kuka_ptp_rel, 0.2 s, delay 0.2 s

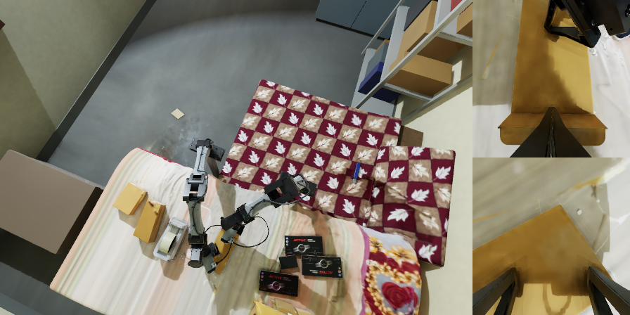R joints 21 152 114 -20 -21 -27, 545 -8 52, 33 52 -79, 81 -58 -4, 71. L joints -39 121 63 1 -18 -28, 392 27 83, 60 -9 -79, -11 -99 3, 0. Camera 326 39 1331, -27 -11 -96, -37 93 0

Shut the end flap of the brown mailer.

R: PTP_REL {A1 -0.03, A2 0.25, A3 0.45, A4 -0.48, A5 -0.06, A6 0.02}
R: GRIP(71.1)
L: PTP_REL {A1 -1.03, A2 0.71, A3 -2.71, A4 4.24, A5 -1.23, A6 -0.93}
